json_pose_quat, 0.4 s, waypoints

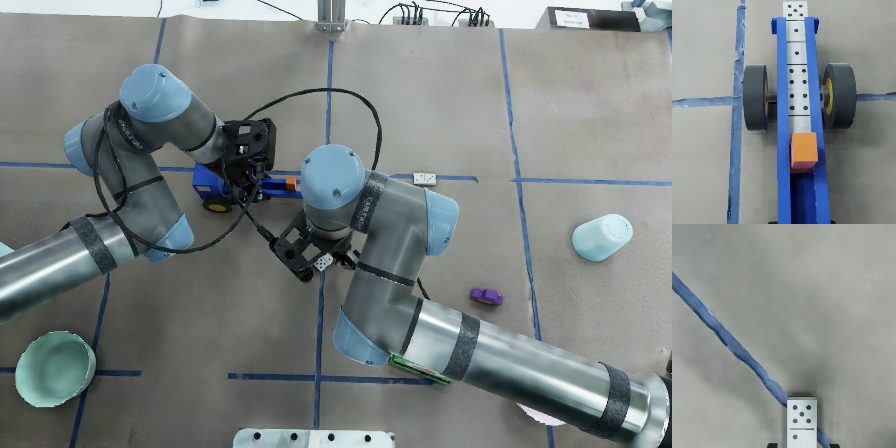R 427 -16 34, -1 0 -100, 70 72 0, 37. L 549 115 42, 0 -35 -94, -100 1 -1, 33. Camera 195 -22 807, 35 0 -94, 2 -100 1
{"right": {"position": [0.427, -0.016, 0.034], "rotation": [0.003, -0.376, -0.927, -0.001], "gripper": 0.037}, "left": {"position": [0.549, 0.115, 0.042], "rotation": [0.122, 0.691, -0.701, 0.126], "gripper": 0.033}}

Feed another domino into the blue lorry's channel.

{"right": {"position": [0.427, -0.016, 0.024], "rotation": [0.002, -0.375, -0.927, -0.001], "gripper": 0.036}, "left": {"rotation": [0.121, 0.691, -0.701, 0.126], "gripper": 0.000}}
